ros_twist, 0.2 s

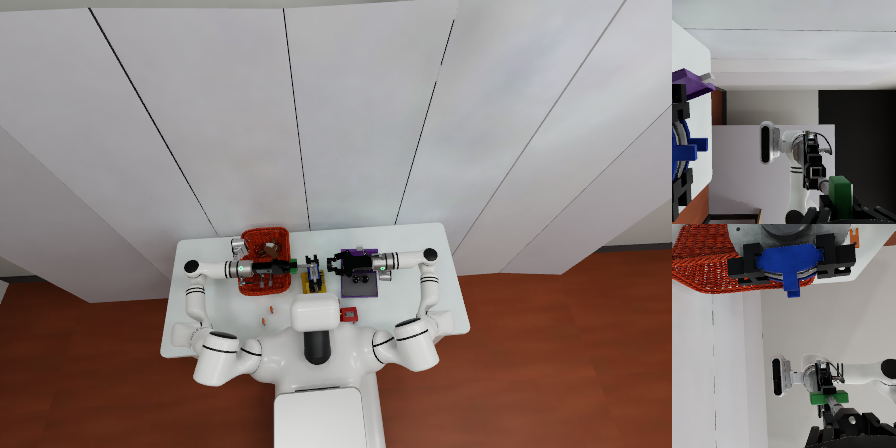R 302 -50 317, 1 100 -3, -100 1 0, 27. L 303 73 320, -1 -100 -1, -1 -1 100, 15. Camera -178 -34 1420, 50 -3 -87, -7 -100 0

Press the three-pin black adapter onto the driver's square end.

right_twist: {linear: {x: -0.002, y: 0.001, z: -0.002}, angular: {x: 0.02, y: 0.01, z: 0.02}}
right_gripper: {position: 0.000}
left_twist: {linear: {x: 0.000, y: 0.000, z: 0.000}, angular: {x: 0.00, y: 0.00, z: 0.00}}
left_gripper: {position: 0.000}
